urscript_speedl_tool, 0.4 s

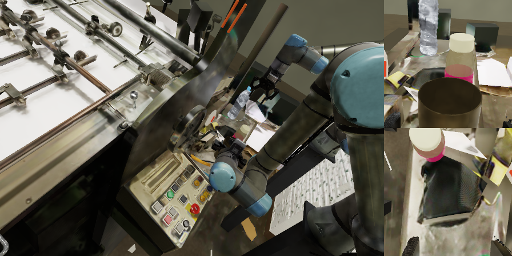R 518 379 876, 0 100 0, -89 0 45, 65. L 392 505 586, 43 34 83, 89 0 -46, 87. Camera 479, 25 60 76, 92 -39 0

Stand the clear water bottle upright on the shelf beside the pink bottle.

speedl(in_tool([-0.250, 0.081, -0.085, 0.00, 0.00, 0.00]), a=5) # right
rq_move(66) # right
speedl(in_tool([0.000, 0.000, 0.000, 0.00, 0.00, 0.00]), a=5) # left
rq_move(0) # left
